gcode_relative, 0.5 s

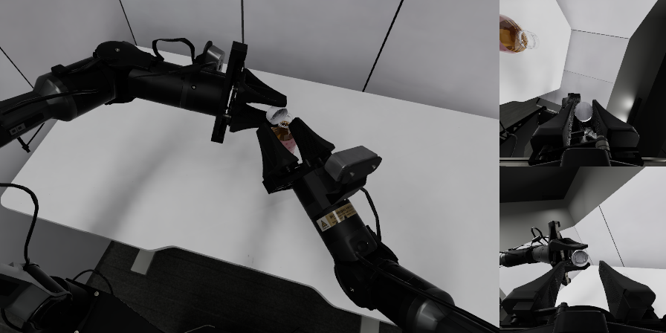R 298 -7 324, 70 69 18, 68 -59 -43, 59. L 323 13 337, 17 -96 -23, 24 -19 95, 29. Camera 20 -39 696, 48 14 -86, 28 -96 0

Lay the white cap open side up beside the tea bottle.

T1 G91 G1 X6.4 Y7.4 Z2.7 A0.0 B0.0 C0.0 S57.7
T2 G91 G1 X0.0 Y0.0 Z0.0 A0.0 B0.0 C0.0 S0.0
